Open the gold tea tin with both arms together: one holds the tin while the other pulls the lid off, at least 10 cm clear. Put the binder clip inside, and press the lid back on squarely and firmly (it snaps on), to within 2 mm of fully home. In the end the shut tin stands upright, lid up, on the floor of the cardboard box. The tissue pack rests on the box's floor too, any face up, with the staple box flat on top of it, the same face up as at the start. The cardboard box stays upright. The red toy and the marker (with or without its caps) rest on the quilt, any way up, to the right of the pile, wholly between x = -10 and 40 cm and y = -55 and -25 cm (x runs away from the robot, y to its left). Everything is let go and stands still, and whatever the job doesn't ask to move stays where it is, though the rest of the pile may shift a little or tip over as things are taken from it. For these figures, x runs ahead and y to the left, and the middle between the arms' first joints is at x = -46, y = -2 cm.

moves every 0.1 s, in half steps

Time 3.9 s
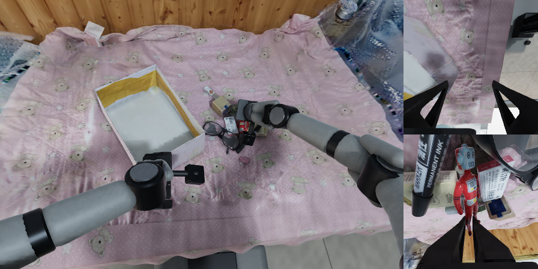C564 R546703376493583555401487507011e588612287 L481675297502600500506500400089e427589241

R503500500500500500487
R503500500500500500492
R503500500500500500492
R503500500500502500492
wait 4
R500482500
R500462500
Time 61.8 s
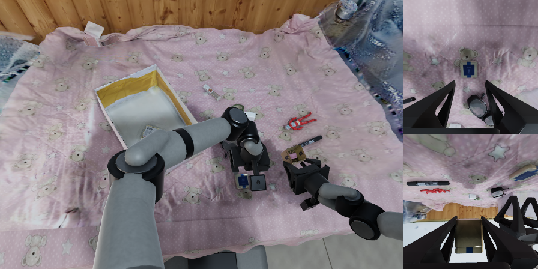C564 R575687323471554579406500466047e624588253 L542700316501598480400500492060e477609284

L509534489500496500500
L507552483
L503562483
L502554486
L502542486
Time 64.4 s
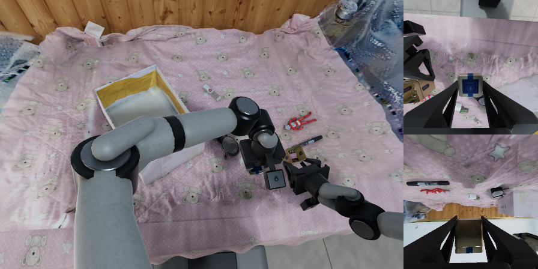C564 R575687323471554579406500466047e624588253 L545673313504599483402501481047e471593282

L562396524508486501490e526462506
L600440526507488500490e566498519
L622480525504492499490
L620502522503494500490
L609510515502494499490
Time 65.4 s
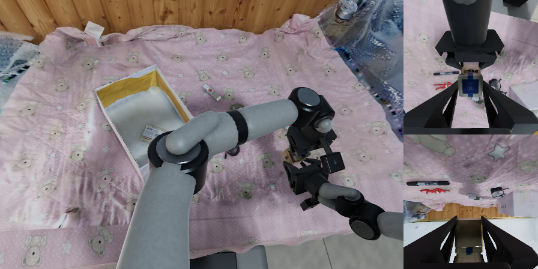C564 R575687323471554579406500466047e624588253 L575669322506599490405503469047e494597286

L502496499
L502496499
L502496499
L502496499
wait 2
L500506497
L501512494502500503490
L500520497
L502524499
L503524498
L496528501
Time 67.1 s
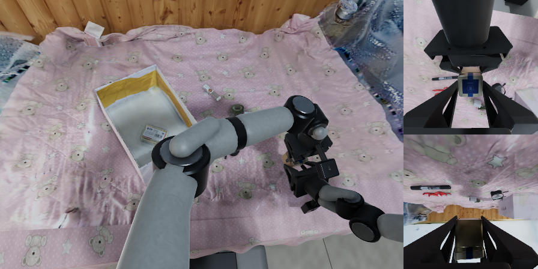C564 R576689322472556578406500467047e624589253 L576676321508599489404504471047e495600286

R495492506 L482522506
R495490506 L480520507
R495490506 L480520507
R495492506 L481520508
R495492506 L480520507
R496492505 L480520507
R496492505 L480520507
R496492505 L480520507
R496494505 L480520507
L482520506
L484518505
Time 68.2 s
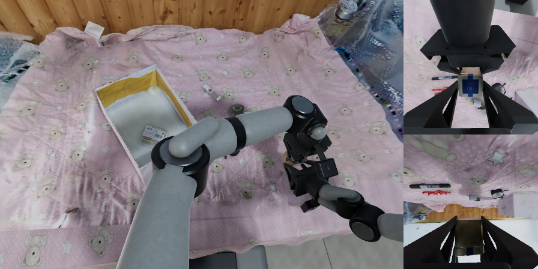C564 R576688322472555578406500467047e624589252 L576677321508599489404504471047e495600286

L484518505
L484518505
L484518505
L484518505
L484520505
L484520505
L484518505
L482518503
L487512502
L490504503501498504490
R502500499499500498529 L494498502502498506490
R502502496499500498529 L498492501504498505490
R501510492497500500521 L499496498
R506524481493502497500
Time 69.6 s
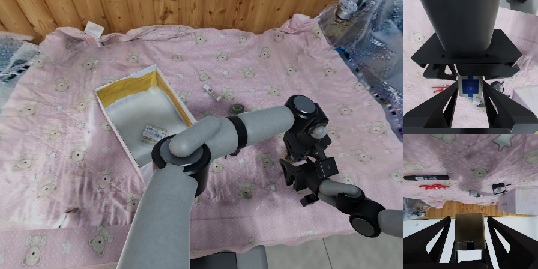C564 R575684325471552580406500466074e624587252 L575676322506599491405503469047e495599286

R511514465493502497500 L499478498
R519502452 L497458500
R525484442 L478436511500488500490
R532474442 L457426526500472497490
R527474448 L418452544502454499490
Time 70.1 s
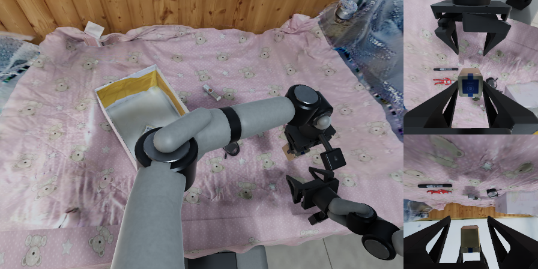C564 R578683312471555578406500466074e626583245 L571664324508599492409504459047e488593285

R524480455 L393482553499440498490
R514486478 L383494557499436496490
R508494494 L383498557499436496490
L390496552499438496490
L393494550499438496490
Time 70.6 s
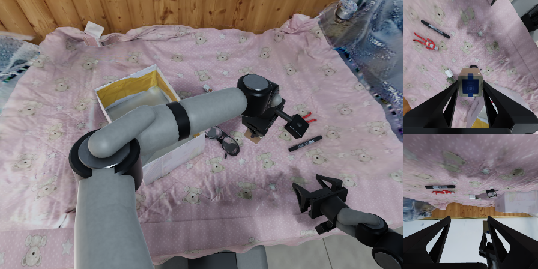C564 R581682307472555578406500466074e627581240 L544662337515599497445506417047e470589282

Re506504491 L391492551501436494490
Re506504491 L393490553501436494490
R501508492 L393494550499438496490
R502510489 L394498547498438494490
R500500503 L395498549500436493490
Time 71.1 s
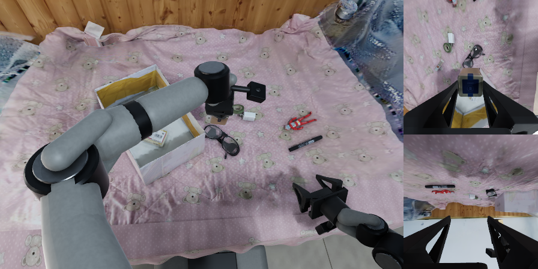C564 R581681307472555579406500466074e627581239 L518660350518598508497509400047e459588277

R502496506 L391498551500436493490
R500500500 L388500549498436494490
L388502546496436495490
L391508547496436495490
L394514547498436494490
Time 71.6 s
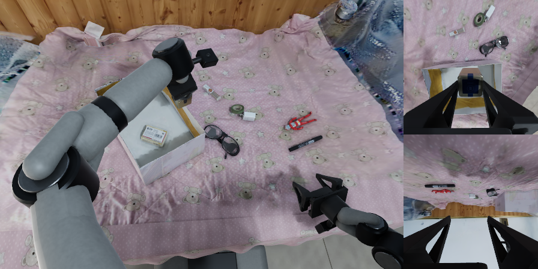C564 R581681307472555579406500466074e628581239 L490658363515597518552508415047e455593277

L408550540499444496490e503554510
L428582530496454495490e511570515
L464616511495474496490
L484630499496486498490
L502626496
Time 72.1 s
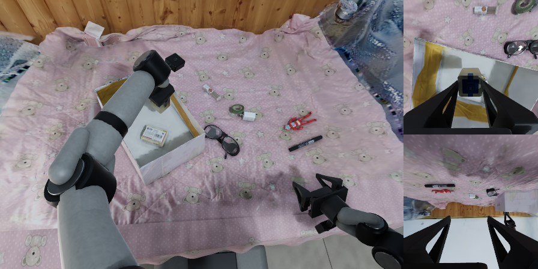C564 R581681307472555579406500466074e628581239 L476680369512597522574506433047e457607279

L509616499
L505594496
L505574496
L506548498
L506534501
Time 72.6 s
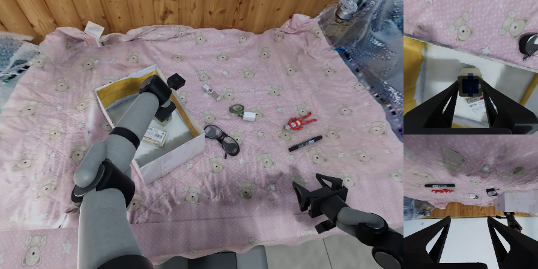C564 R581681307472555579406500466074e628581239 L476699368512597522574506433047e462617280

L504518502
L503508500
L502502499499500498518
L499502498499500498518
L500502500500500500514
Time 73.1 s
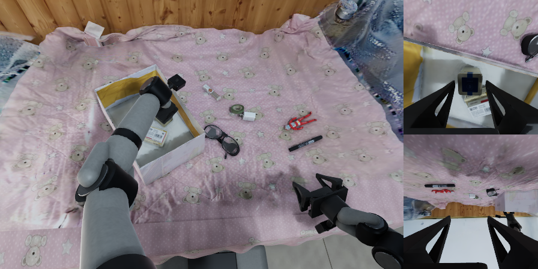C564 R581681307472555579406500466074e628581239 L476700369512597522574506433062e463617280

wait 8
L500486500
L500470500
L498440501
L494418502
L494396505
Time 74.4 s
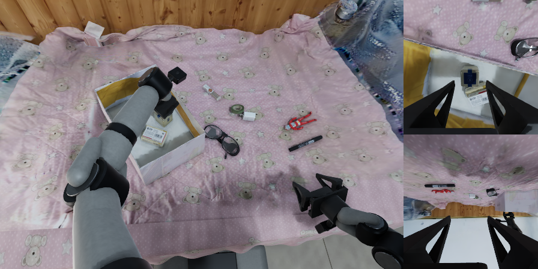C564 R581681307472555579406500466074e628581239 L477689369513597522574505433062e460613280

L494388502
L494394502
L496406501
L495434496
L498452497
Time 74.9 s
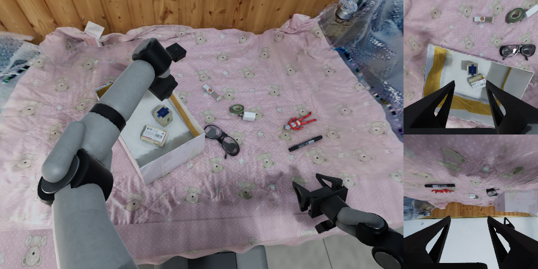C564 R581681307472555579406500466074e628581239 L477668370512597523574506433062e456602279

L496476495
L498490497
L499498496
L499498496
L499498496
L499498496
L498498497
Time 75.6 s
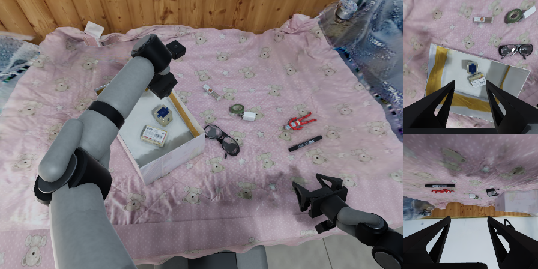C564 R581681307472555579406500466074e628581239 L476666369512597523574506433062e456600279

hold
hold
hold
hold
hold
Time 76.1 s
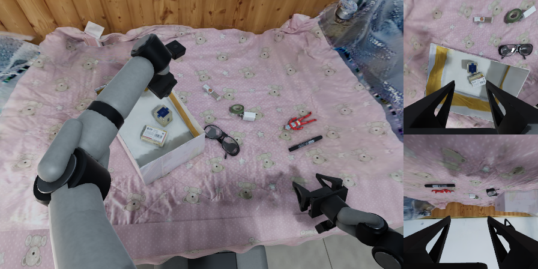C564 R581681307472555579406500466074e628581239 L476666369512597522574506433062e456600279

hold
hold
hold
hold
hold
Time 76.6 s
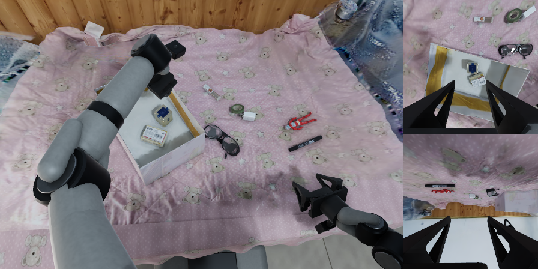C564 R581681307472555579406500466074e628581239 L476666369512597522574506433062e456600279

hold
hold
hold
hold
hold
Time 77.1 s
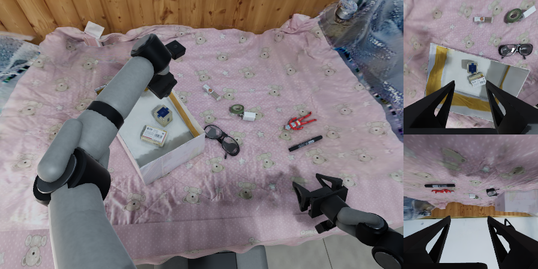C564 R581681307472555579406500466074e628581239 L476666369512597522574506433062e456600279

done
